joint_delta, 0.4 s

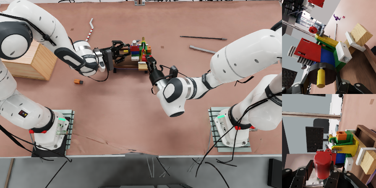R joints 59 6 22 -146 -112 110 -117, 292 -36 239, 93 32 -18, -18 -3 -98, 38. L joints -30 17 -6 -144 -147 120 -128, 417 74 160, 39 -90 -22, -50 -1 -86, 56. Camera -225 8 1027, 37 -1 -93, -2 -100 0

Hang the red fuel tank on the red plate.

R493584471557368469525462 L500500500500500500500460
